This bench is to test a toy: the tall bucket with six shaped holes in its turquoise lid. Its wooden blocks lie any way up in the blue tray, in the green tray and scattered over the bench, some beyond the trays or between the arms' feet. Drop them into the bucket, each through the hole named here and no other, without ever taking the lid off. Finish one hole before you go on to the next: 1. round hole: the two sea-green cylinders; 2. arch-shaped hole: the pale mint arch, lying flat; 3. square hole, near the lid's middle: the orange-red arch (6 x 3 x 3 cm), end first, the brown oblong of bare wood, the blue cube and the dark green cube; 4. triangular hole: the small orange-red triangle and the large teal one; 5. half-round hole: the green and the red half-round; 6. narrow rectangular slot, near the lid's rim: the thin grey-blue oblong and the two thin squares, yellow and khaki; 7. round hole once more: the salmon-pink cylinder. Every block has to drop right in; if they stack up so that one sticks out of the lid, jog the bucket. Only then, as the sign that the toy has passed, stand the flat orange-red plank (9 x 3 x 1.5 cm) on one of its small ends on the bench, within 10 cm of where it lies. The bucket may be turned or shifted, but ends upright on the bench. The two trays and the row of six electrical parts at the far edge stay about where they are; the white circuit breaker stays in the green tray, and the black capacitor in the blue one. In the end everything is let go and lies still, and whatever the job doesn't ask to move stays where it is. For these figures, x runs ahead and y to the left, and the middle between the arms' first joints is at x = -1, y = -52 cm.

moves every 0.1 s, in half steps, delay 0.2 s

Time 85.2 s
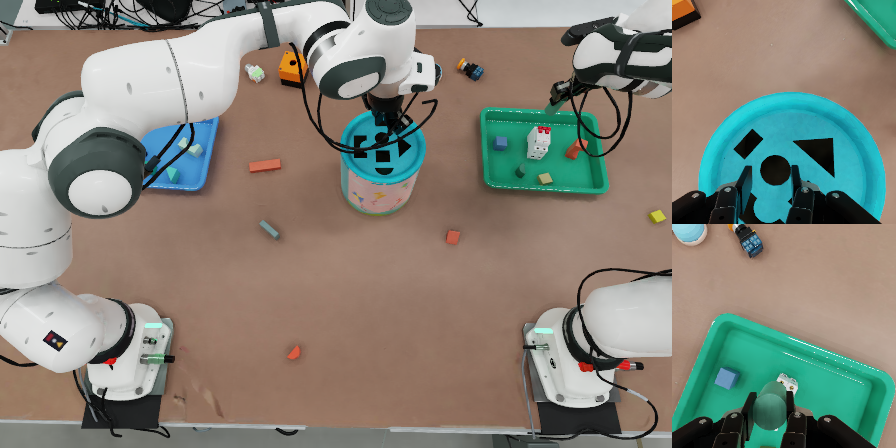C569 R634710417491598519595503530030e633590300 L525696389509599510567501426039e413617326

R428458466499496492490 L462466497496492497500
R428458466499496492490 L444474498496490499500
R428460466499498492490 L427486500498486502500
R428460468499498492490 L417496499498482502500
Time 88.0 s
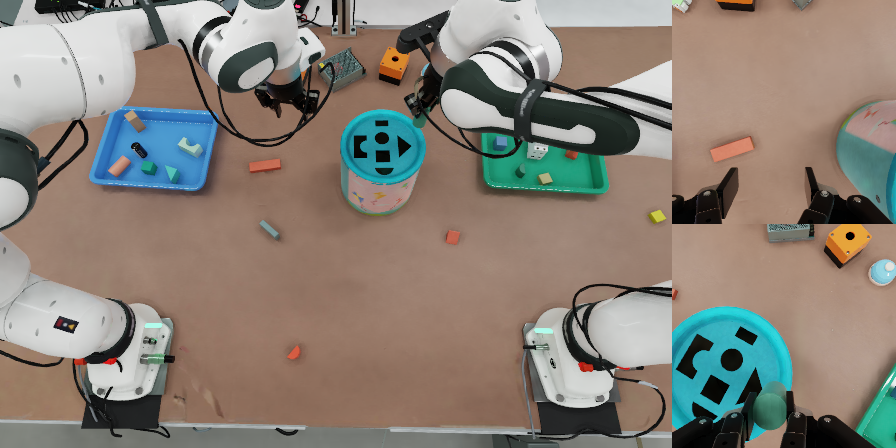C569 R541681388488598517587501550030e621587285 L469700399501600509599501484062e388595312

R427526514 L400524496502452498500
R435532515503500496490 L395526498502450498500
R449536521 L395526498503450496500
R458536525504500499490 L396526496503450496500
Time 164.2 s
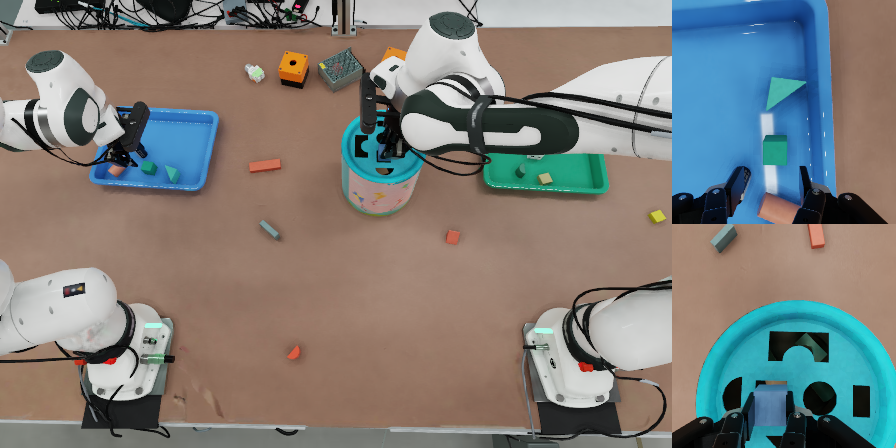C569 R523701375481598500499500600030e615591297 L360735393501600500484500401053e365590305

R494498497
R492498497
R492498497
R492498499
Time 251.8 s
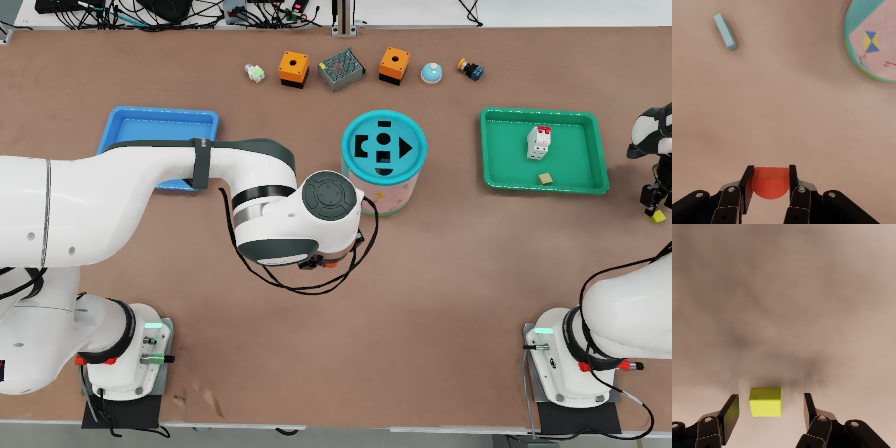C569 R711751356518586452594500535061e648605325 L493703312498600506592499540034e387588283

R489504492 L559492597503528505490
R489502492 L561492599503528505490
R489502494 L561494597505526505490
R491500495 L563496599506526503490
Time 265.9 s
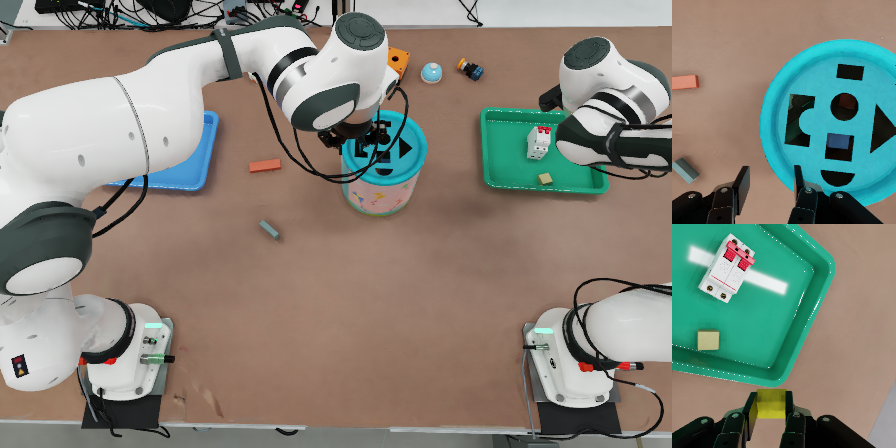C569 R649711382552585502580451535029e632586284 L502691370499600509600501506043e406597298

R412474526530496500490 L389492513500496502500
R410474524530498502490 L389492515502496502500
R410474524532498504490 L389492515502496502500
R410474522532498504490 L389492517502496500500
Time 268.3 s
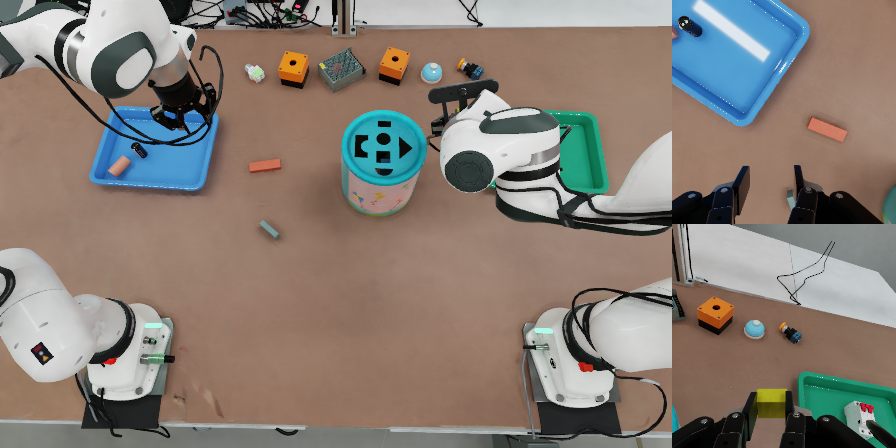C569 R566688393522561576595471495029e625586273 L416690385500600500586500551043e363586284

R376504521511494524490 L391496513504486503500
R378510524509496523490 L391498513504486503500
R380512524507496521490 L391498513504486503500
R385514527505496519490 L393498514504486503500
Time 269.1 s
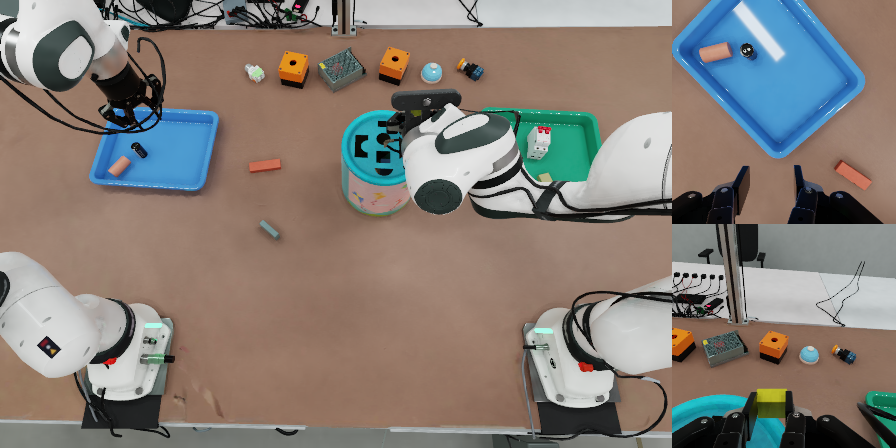C569 R539686393504552585600492500029e619587282 L387692390501600499572500569043e358586281

R430536527503502510490 L428506512503492505500
R442532522501502508490 L442504508503496505500
R449536521 L444506509503498506500
R453536520 L446508511503498506500
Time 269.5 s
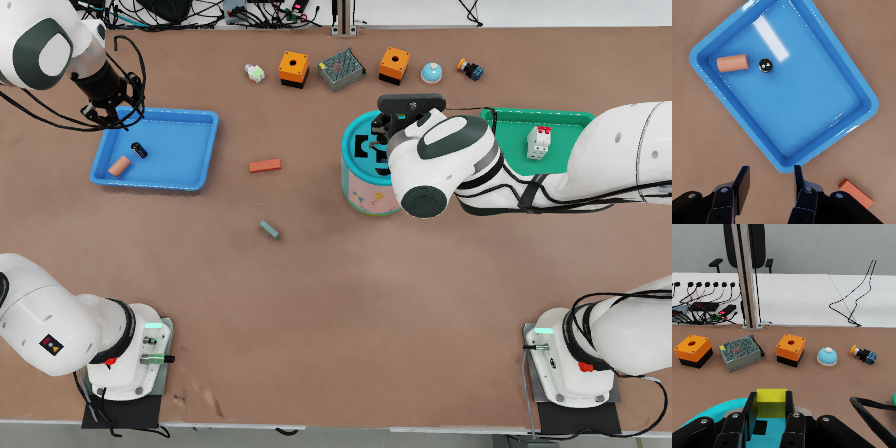C569 R531688395500550587600498501029e615589288 L377693391502600499566500575043e356587280

R459530521 L454506510503500506500
R463532519498500502490 L456512510503500506500
R465534517 L460516511503502508500e515498508
R470530516 L466514510503504508500e517498508
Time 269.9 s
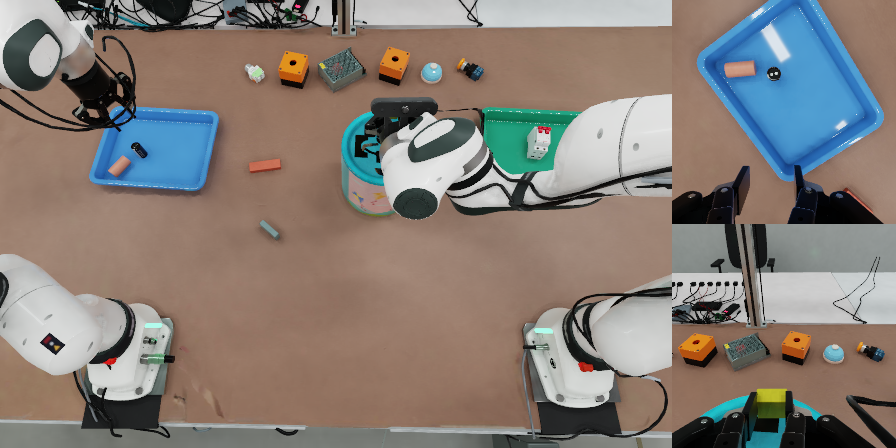C569 R527691395500550587600499501029e613590292 L372694392503600499563499578043e356587280

R472530516 L473512508501506508500
R474528517 L481508507501506506500
R474528515 L485504508501506506500
R476528515 L487502508501506506500
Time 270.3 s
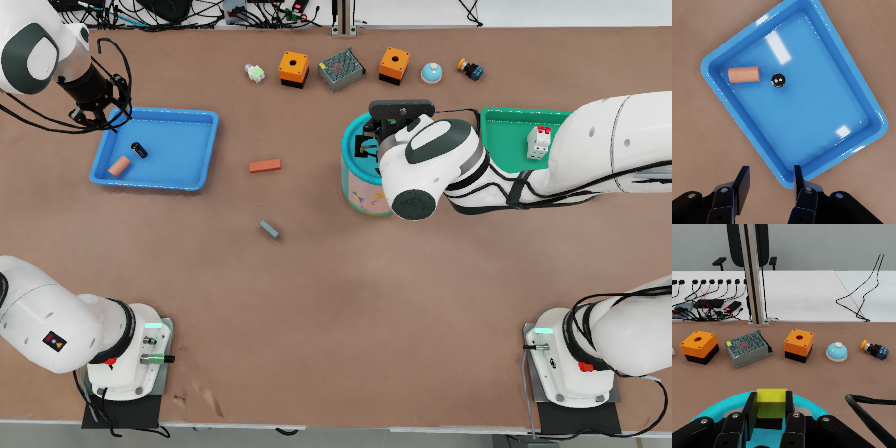C569 R526694395499550586600500502029e612591294 L369695392502600500562499579043e357587280

R476528515 L487502506501506506500
R476526515 L489502507501504504500
R476526515 L489500505
R476526515 L492500503
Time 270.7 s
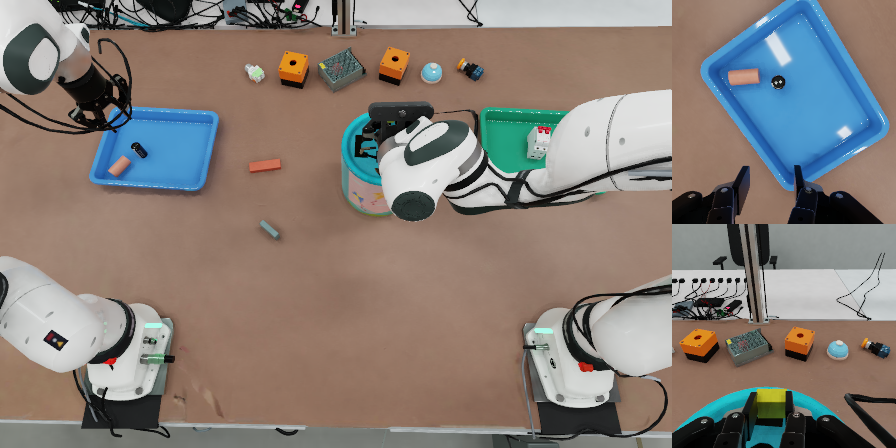C569 R526695395499551586600500502029e612591295 L369696392501600500563499578043e357586280

R476526515 L494498503
R476528515 L498498502
R476524515
R476522515
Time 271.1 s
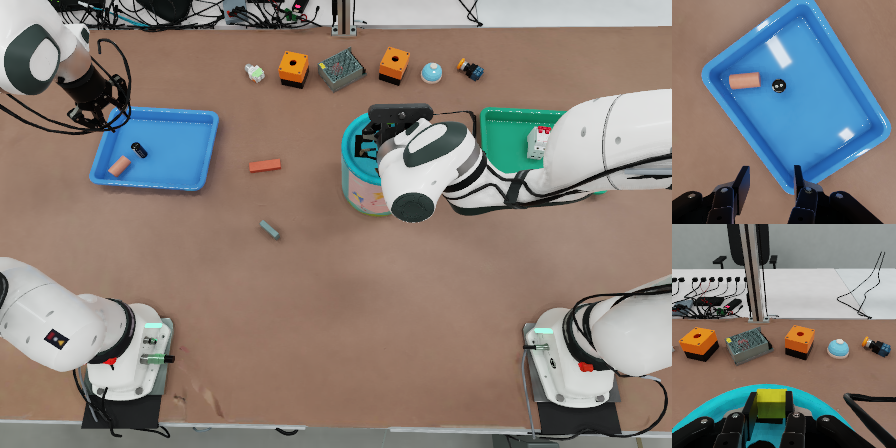C569 R526697395499551586600500502029e611591295 L368696393500600500564500577043e358586281

R475518517
R475516517
R476516515
R478518513
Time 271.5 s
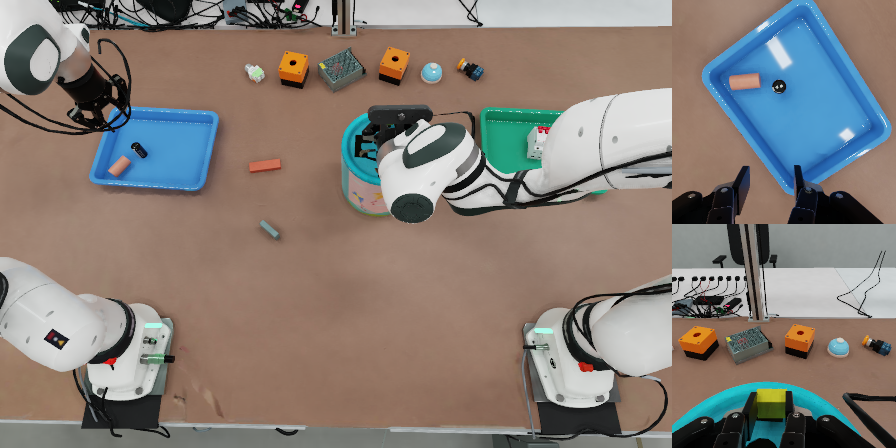C569 R526697396499551586600500502029e611592296 L368696393500600500564500577043e358586281

R486520510
R493516507
R501508504
R504498501
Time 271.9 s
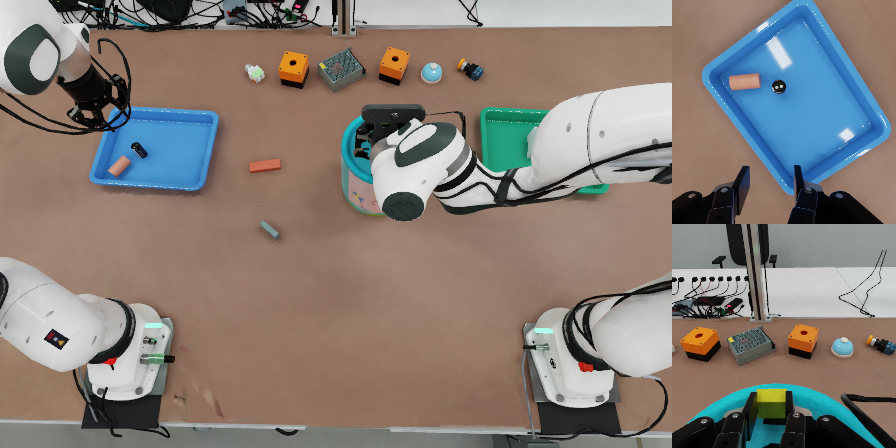C569 R523699397499551586600500501029e609593299 L368696393500600501564500577043e358586281

R506498497
R505498495
R505498495
R505498495
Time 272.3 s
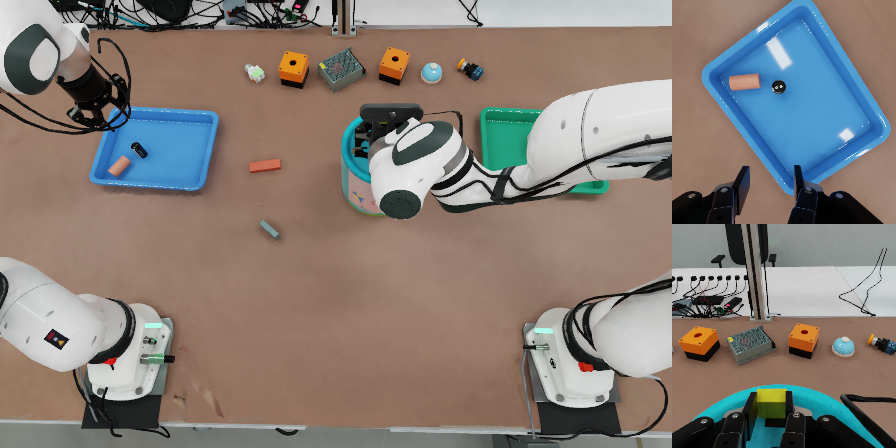C569 R523700398499551586600500501029e608594300 L368696393500600501564500577043e358586281

R505498495
R505498495
R505498495
R505498495
R507500493
R509500491
R509500491
R509502491
R509502491
R507502493
R507502493
R507502493
R507502493
R507502495
R505502497
hold
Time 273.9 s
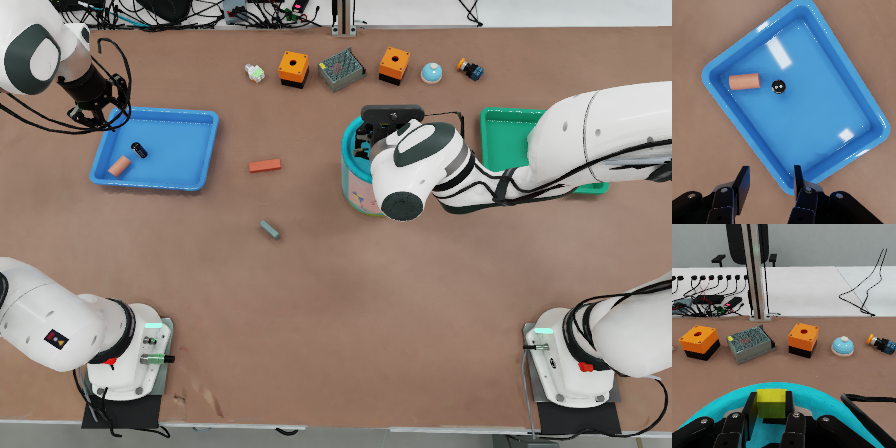C569 R523700397499551586600500501029e609594300 L368696393500600501564500577043e358586281

hold
hold
hold
R500500502
R502500500
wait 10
R502500500500502498490
R504500501500504498490
hold
hold
hold
hold
hold
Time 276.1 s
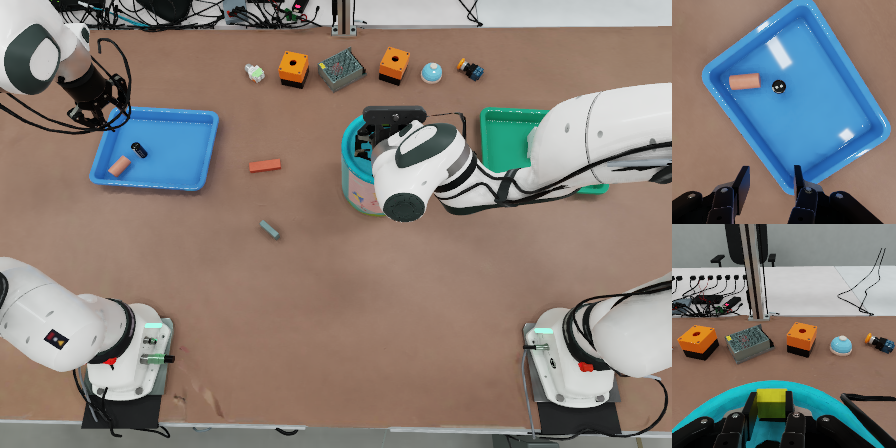C569 R524700397500551586600500500029e609593299 L368696393500600501563500577043e358586281

hold
R494496501
R492496501
R492496503
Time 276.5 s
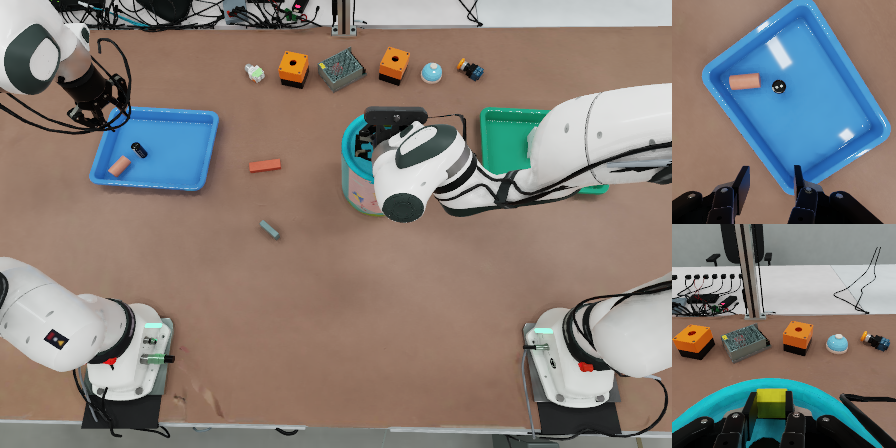C569 R525700396501551586600500499029e609593299 L368696393500600500563500577043e358586281

R492496503
R492496503
R494496503
R494498503
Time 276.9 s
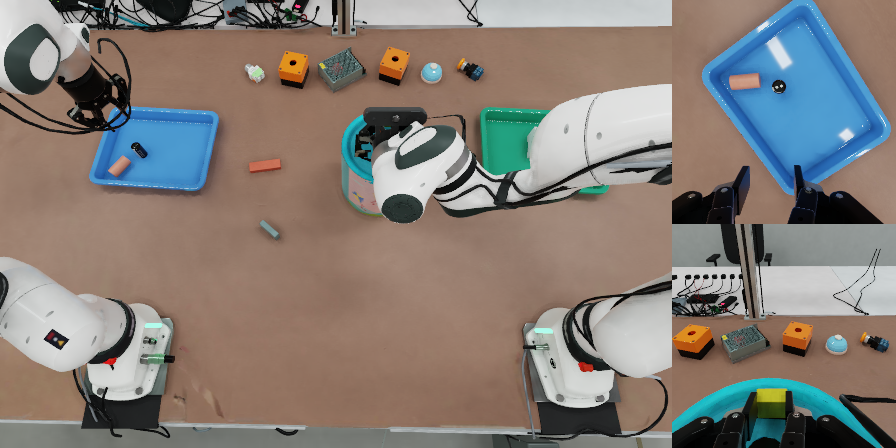C569 R525700396502551586600499499029e609593299 L368696393500600500563500577043e358586281

R494498503
R496500501
R496502501
R498504500
R500504500
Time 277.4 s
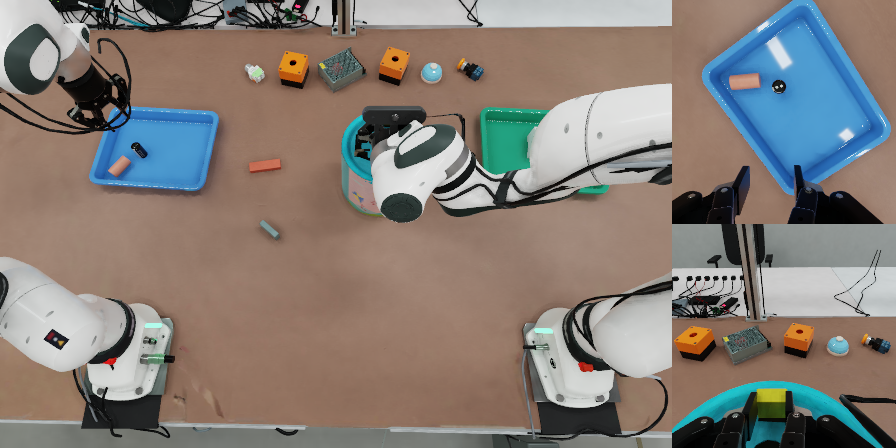C569 R524699397501550586600499499029e609593299 L368696393500600500563500577043e358586281

R500504502
R500504502
R500504502
R500504502
R500504502
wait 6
R504500501500502500490
hold
hold
hold
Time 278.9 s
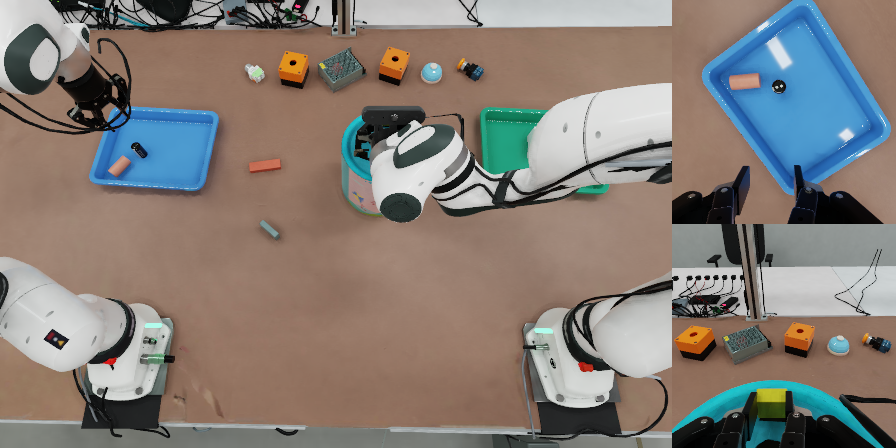C569 R524700397501551586600499499029e608593299 L368696393500600500563500577043e358586281

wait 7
R498502498
R500504498
R500508500
R500510500
R498512500
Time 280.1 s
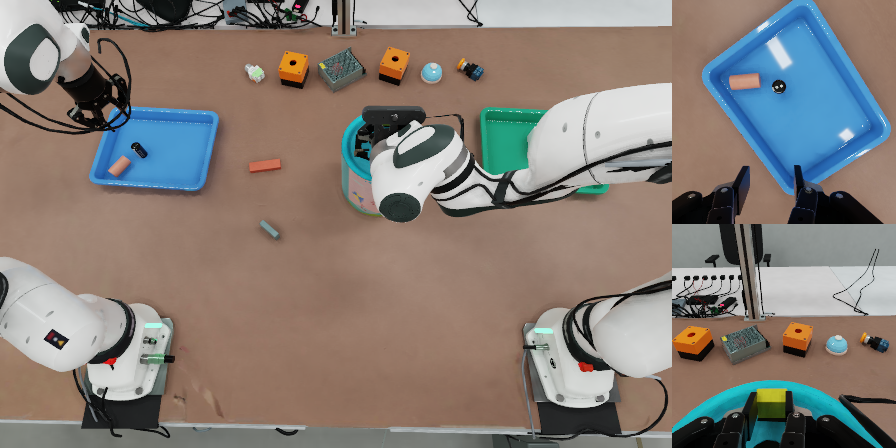C569 R525700397502551586600499498029e608593299 L368696393500600500563500577043e358586281

R498514500
R498514500
R498510502
R498504502
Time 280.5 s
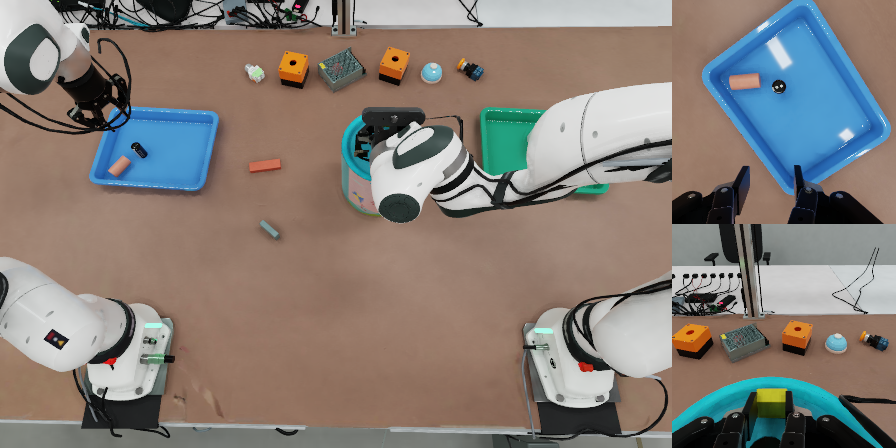C569 R525701397503551586600499498029e608594300 L368696393500600500563500577043e358586281

R495500503
R495498503
R495496503
R495496503
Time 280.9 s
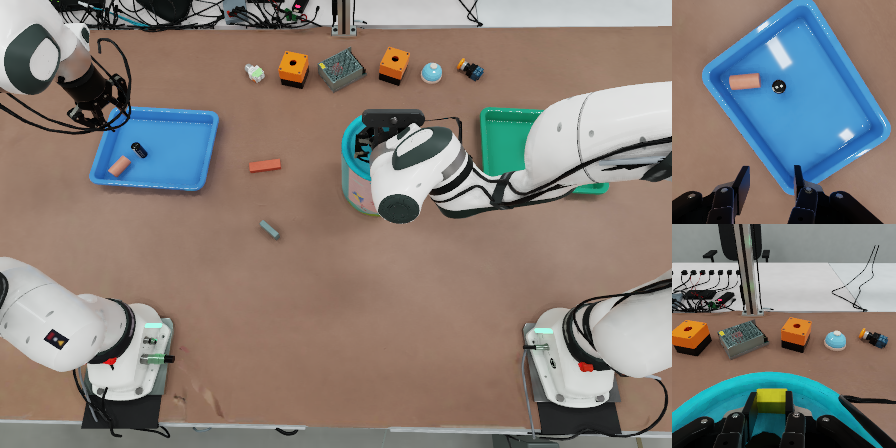C569 R525703396503552585600498498029e608594301 L368696393500600500563500577043e358586281

R495496503
R495496503
R495498503
R496498501
R496498501
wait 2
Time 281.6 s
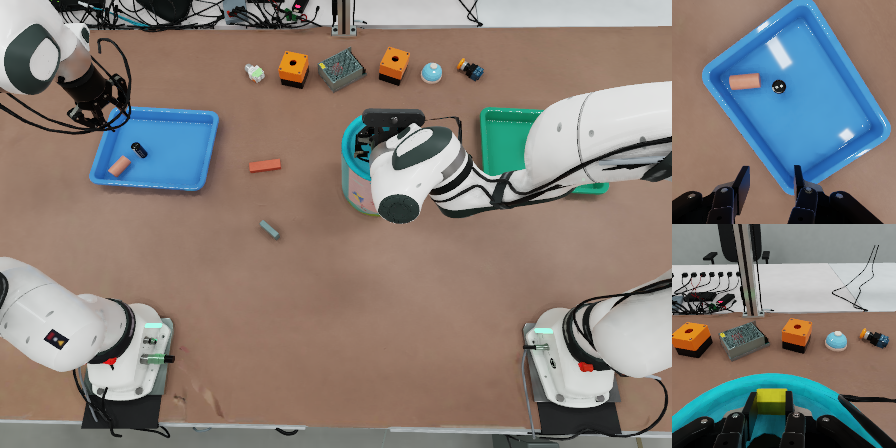C569 R525702397503551586600499497029e608594301 L368696393500600500563500577043e358586281

hold
hold
hold
R500500500500500500514 L509494495500502500505
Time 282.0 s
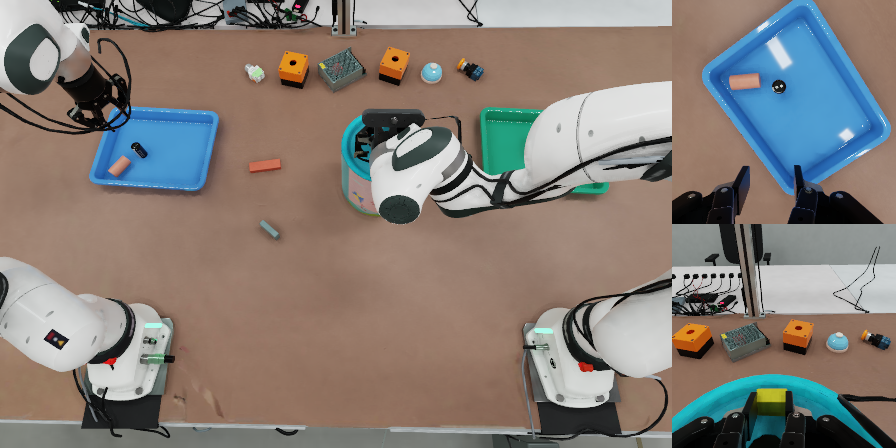C569 R525702397502551586600499498029e608594301 L368696393500600500563500577043e358586281

R500500500500500500509 L517488492500504500505
R500500500500500500509 L543494482499506496500
R500500500500500500505 L566502473499506492500
L575510470499504490500
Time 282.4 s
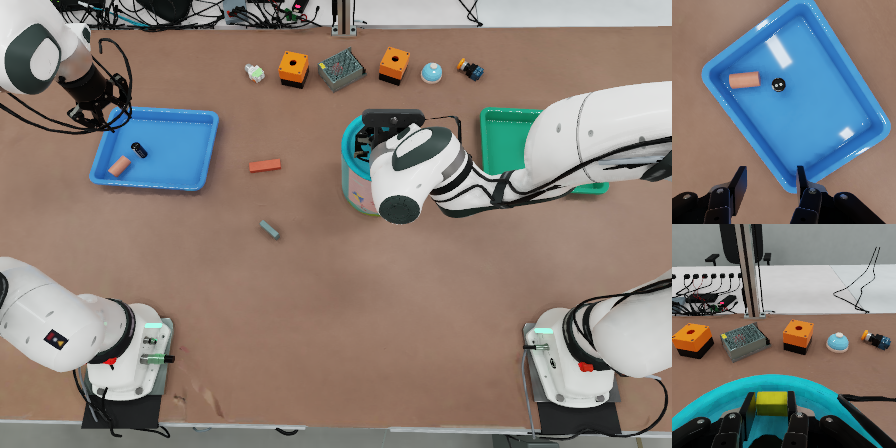C569 R525702397502551586600499498036e608594301 L369695392500600500564500577048e358586280

L586522463500502484500
L594530460499500480500
L596536463499498476500
R500494500 L598540465499496476500
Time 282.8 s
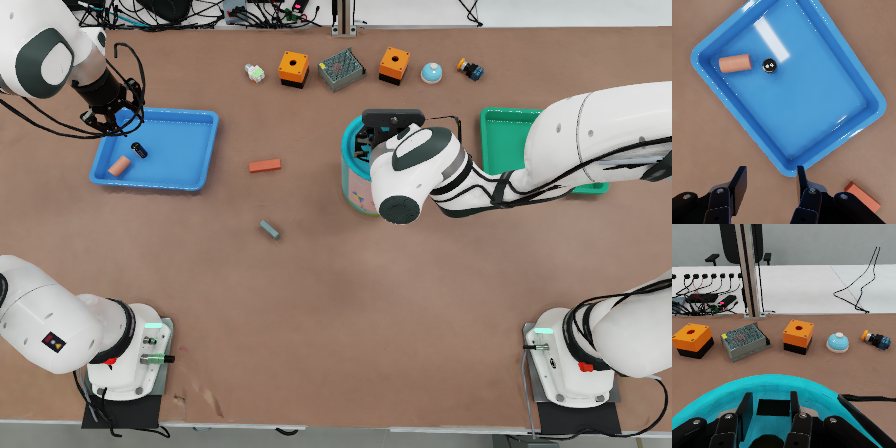C569 R525702397502551586600499498037e608594301 L378696389502600499567499574048e357586279

R500486500 L598542465497494475500
R502480500 L596540465497494475500
R502468500 L594542464493494475500
R504456499 L592544464493494475500
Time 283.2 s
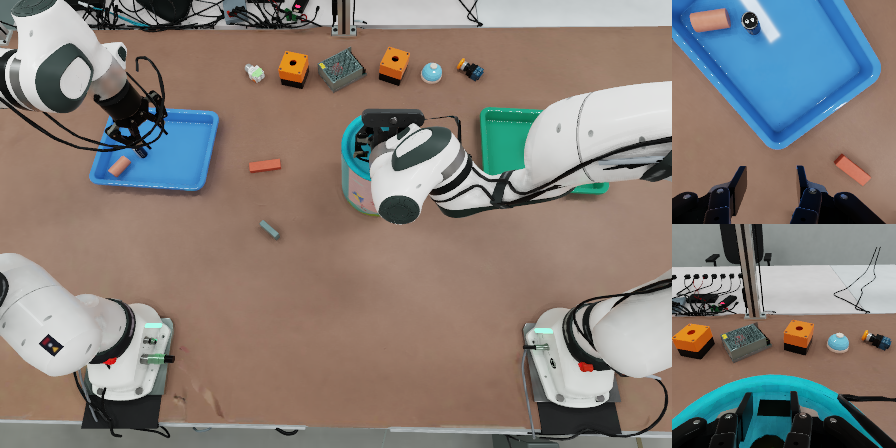C569 R524702397502551586600500498037e608594301 L391701384512599496567495574048e357586280

R507448495 L587546466491494475500
R523432491495500495500 L584550465491494477500
R542422488487502490500 L577554466489494478500
R554414485485502488500 L573558468487494480500
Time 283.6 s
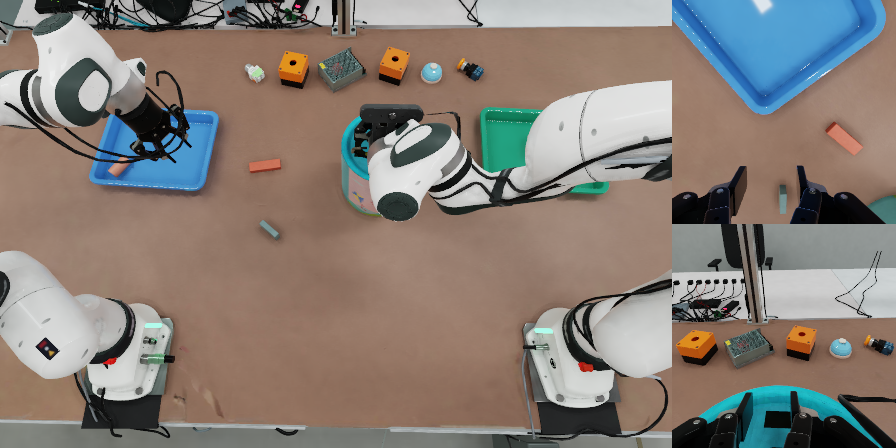C569 R523698398501549587600500498037e608594300 L405706377524597492565491576048e357586281

R579428486480502485500 L571560467486496482500
R601450484476504483500 L569562467484496484500
R616472479472504482500 L567564467484496484500
R623492474470504480524 L563566466484496486500
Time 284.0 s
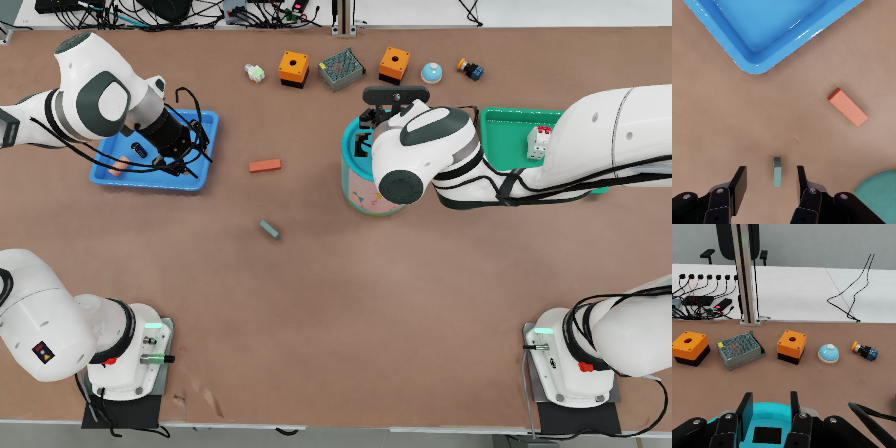C569 R528689398506555584600494497037e612591294 L417711369534593484563491577048e360586284

R623502472468502480524 L561568466484498488500
R619508472468502482524 L557568465483498490500
R615512471466502483511 L553568467485498492500
R613516473464500483500 L551566469485500494500
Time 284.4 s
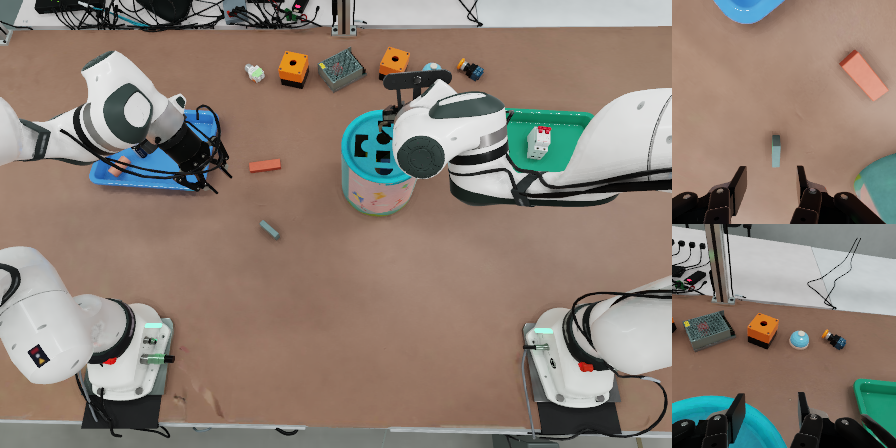C569 R543688398515565575598482496056e617588288 L428718361541588475562493578048e366586290

R603514474466500485500 L546560476487500494500
R601516473465498487500 L543556482488500496500
R601520473463498489500 L540554489490500497500
R592516474465498491500 L533548494492500497500
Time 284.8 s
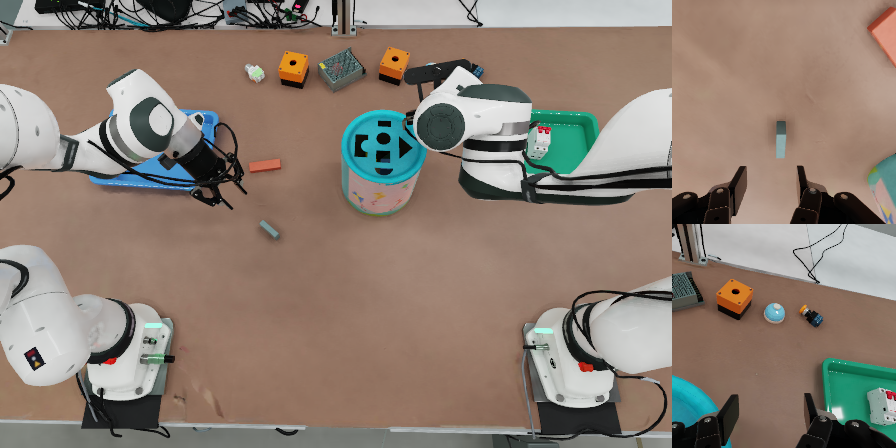C569 R557692397523575562596472498061e620587285 L436725354543584467563497577048e374587295

R596518475463498491500 L529548498494500497500
R597520473461498491500 L524546499
R586516473465498493500 L520542501496498497500
R586520473462498495500 L518542502
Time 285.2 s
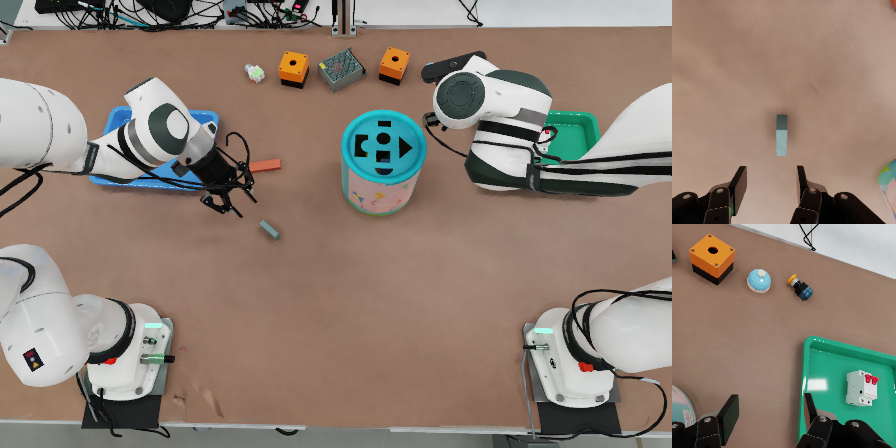C569 R570697396528583548594465505061e622587285 L440729351544582463565500576048e380589298

R588524474460498497500 L516542504498500500500
R578524474464498499500 L511540508
R578530478461498503500 L509534509
R577538480459498505500 L505528511
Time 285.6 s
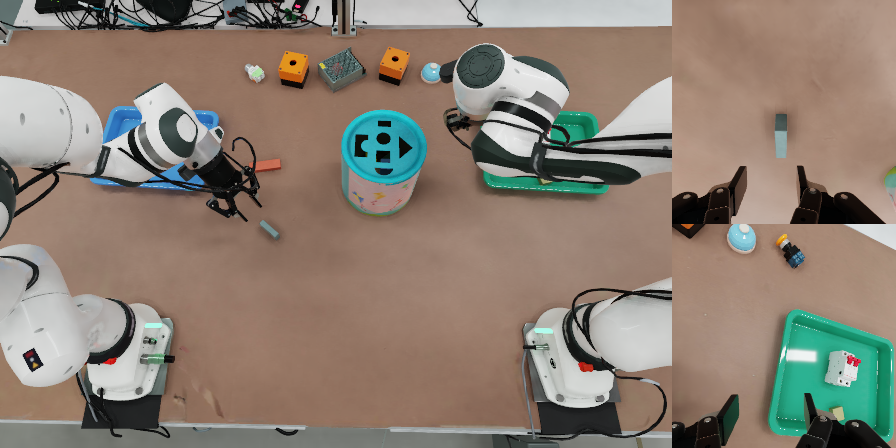C569 R583701394533589532592462512061e623587286 L443732349543581461566501575048e384590300

R569538481461498505500 L503524510
R570542487459498506500 L503522510
R568542489458498508500 L501520510
R562538492460500511500 L499516510
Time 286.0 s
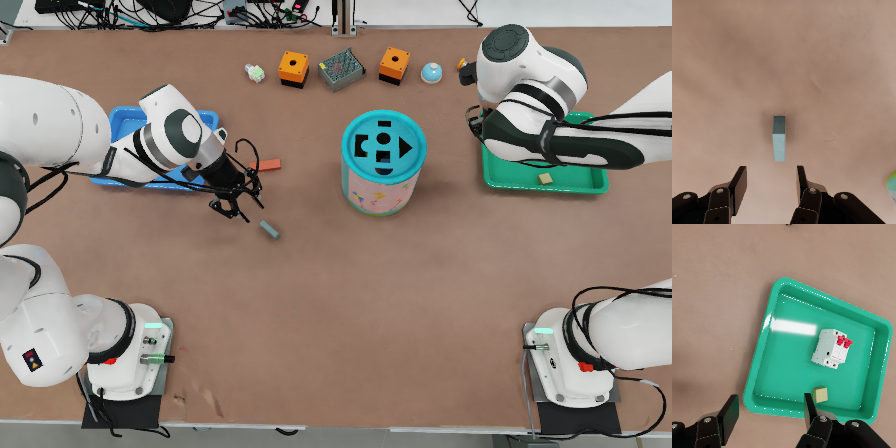C569 R596706391534593516591463520061e624588289 L444734349543581460566501575048e386591301

R563540496460500513500 L497510508
R565542497459502517500 L497504508
R563542496461502517500 L497500504
R565544499463502519500 L498496502
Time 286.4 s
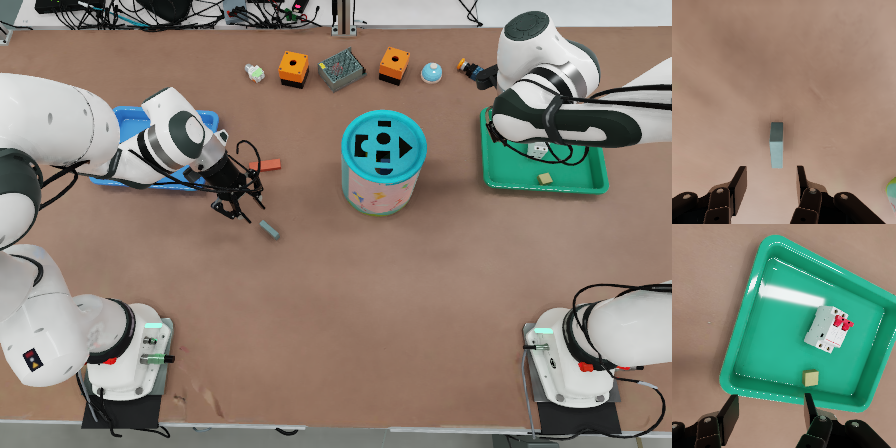C569 R608713389533594498591469527061e625589295 L444737350543581461566502575048e389592303

R565546499465502521500 L500496500
R563548496465504521500 L500496498
R563550496468506524500 L500496498
R559550498470506524500 L501496496
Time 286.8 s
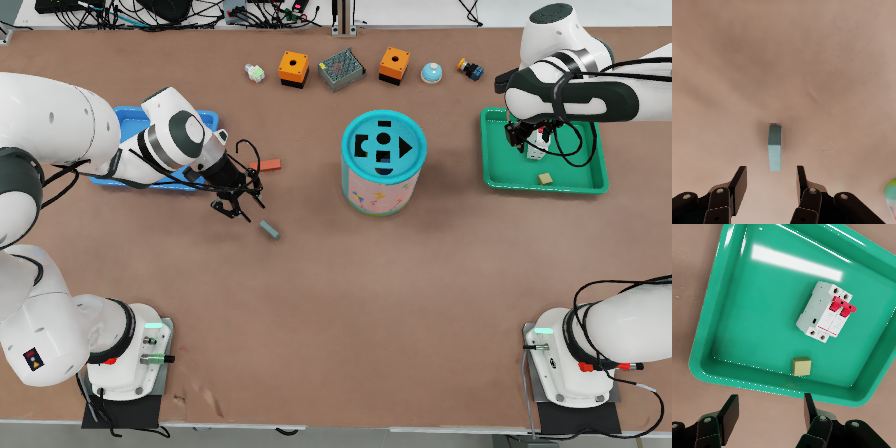C569 R620720388528594480593478531061e626591303 L444737351543581461565501576048e389592303

R544540502477506523500 L500496498
R536536503481506522500 L500496498
R524528503485506520500 L500496498
R518524502487506518500 L500496498
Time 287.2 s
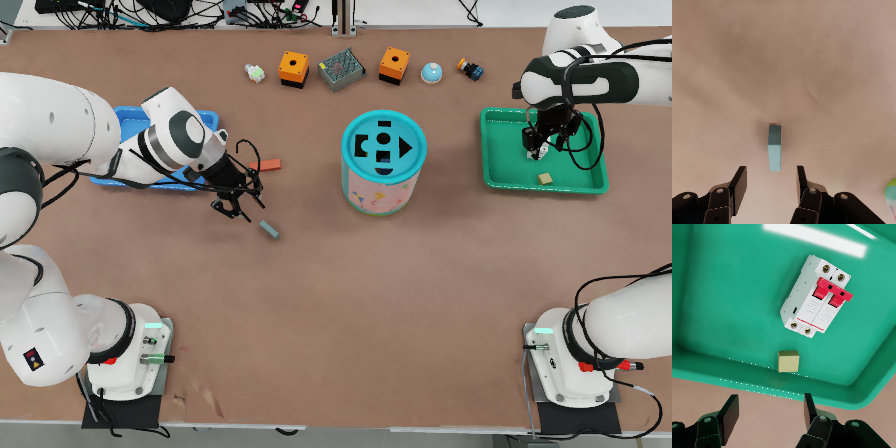C569 R632728387522592467594489531061e628595312 L444737351543581461565501576048e389592303

R512520504492506517500 L500496498
R508516503494506515500 L500496498
R504512503496504514500 L500496498
R499510504496504514500 L498496498
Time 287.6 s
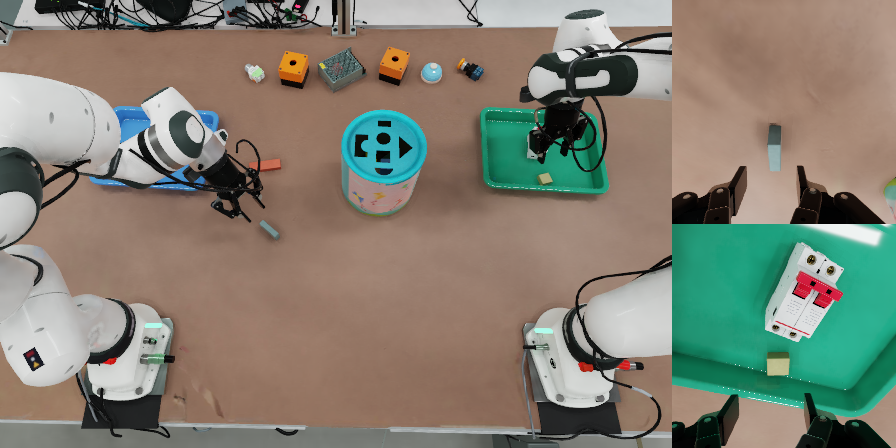C569 R637732386518590461595494529061e629598318 L444737351543581461565501576048e389592303

R497510504498504514500 L499498496
R497510506498506514500 L499500496
R497512506500506512500 L497500495
R495510505500506512500 L498500498
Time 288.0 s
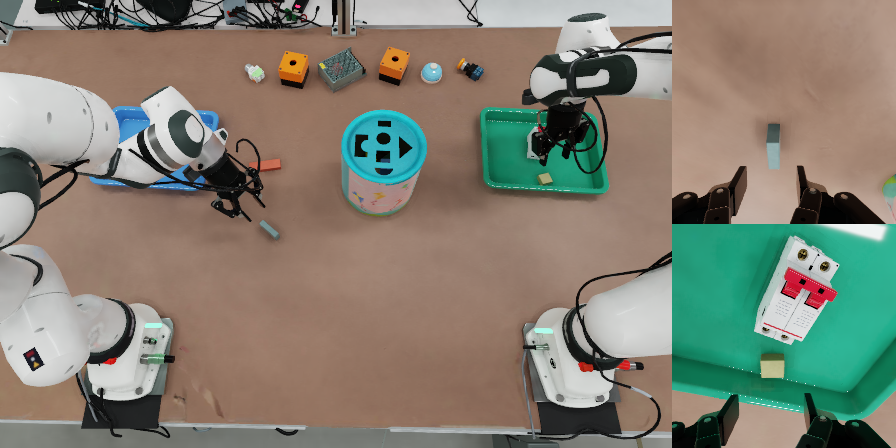C569 R639735386517590459596495529061e630599320 L444736351544581461565501576048e388592303

R491506507502504512500
R488502511502504512500
R488500511502504512500
R488500511502504512500
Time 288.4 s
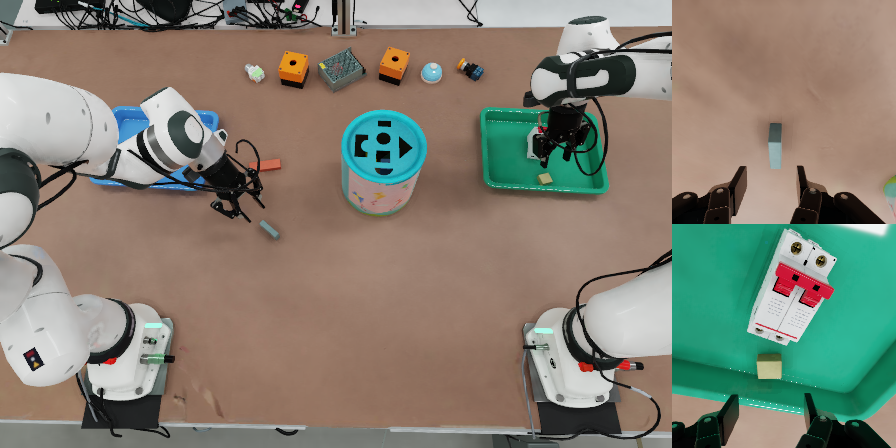C569 R640736385517589458596495528061e630600321 L444736350544581461565501576048e388592303

R488500511502504512500
R493500509503502510500
R495500507503502506500
R497500504
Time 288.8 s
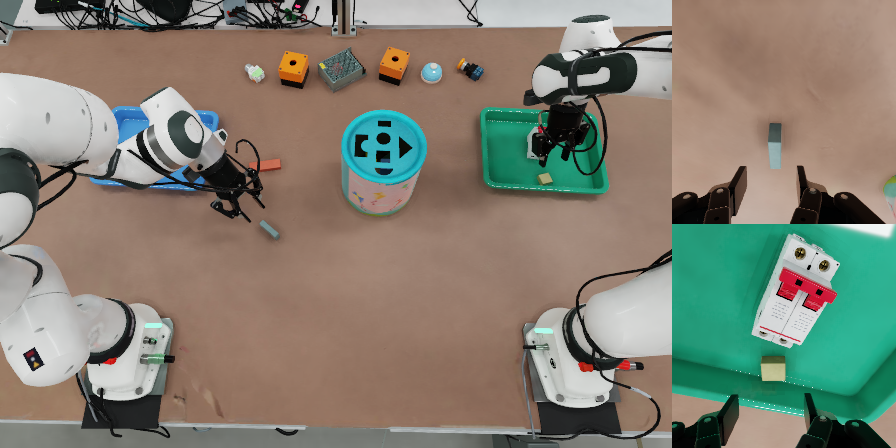C569 R639736386513590458596498527061e630600321 L444736350544581461565501576048e388592303

hold
hold
hold
hold
